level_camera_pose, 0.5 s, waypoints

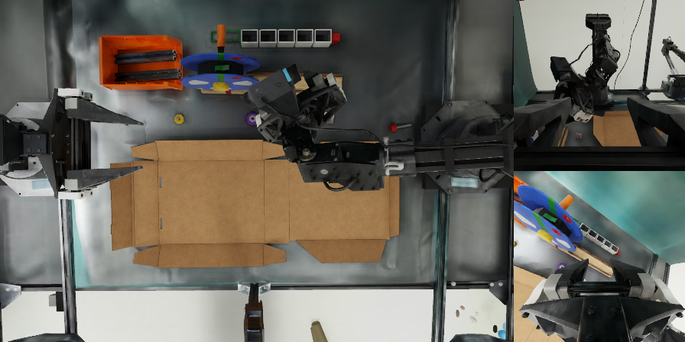R 76 699 134, -4 72 69, 82 -37 43, 49. L -172 536 18, 100 -1 -2, -2 0 -100, 54. Camera 864, 1 100 -3, 100 -1 0
R519675284496572569582463543049 L457634254600499498498500400054

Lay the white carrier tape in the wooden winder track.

R532680296495588548559464573050
